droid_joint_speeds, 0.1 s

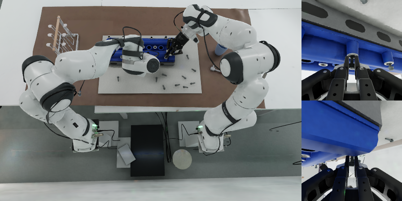R joints 0 13 12 -117 44 103 46, 437 -124 113, -46 63 -63, -80 -59 -1, 12. L joints -45 1 -13 -131 54 126 63, 424 68 114, 59 30 -75, -44 90 1, 12. Camera -181 -22 1149, 29 0 -96, 0 -100 0

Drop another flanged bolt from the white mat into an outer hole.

[0.00, 0.00, 0.00, 0.00, 0.00, 0.00, 0.00, 1.00, 0.01, 0.00, -0.01, 0.00, 0.00, 0.00, 0.00, 1.00]
